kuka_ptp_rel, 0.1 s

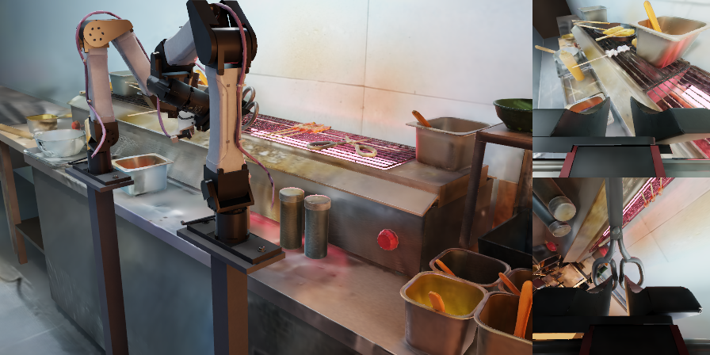R joints 80 87 63 -62 64 -53, 204 -82 341, 89 -12 -44, 39 70 60, 23. L joints -12 89 27 47 -71 -12, 331 382 254, 50 86 -8, 87 -50 -3, 40. Camera -578 -1022 575, 64 70 -32, 74 -68 0

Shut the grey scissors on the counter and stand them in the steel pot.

R: PTP_REL {A1 0.31, A2 2.56, A3 0.73, A4 3.35, A5 0.65, A6 -8.43}
R: GRIP(0.0)
L: PTP_REL {A1 -0.03, A2 0.09, A3 0.01, A4 0.05, A5 -0.02, A6 -0.02}
L: GRIP(41.0)
